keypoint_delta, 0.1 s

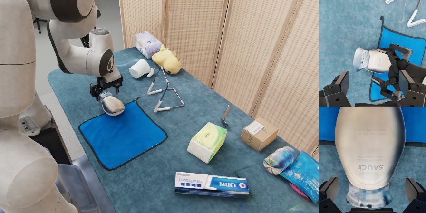R -243 637 815, -9 99 12, -81 0 -59, 85. L -297 469 943, 37 84 -39, 64 -53 -55, 64. Camera 698, 0 65 76, 100 0 0

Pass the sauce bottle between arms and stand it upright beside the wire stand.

R499535506499500502498499503 L500500500497502503503498497
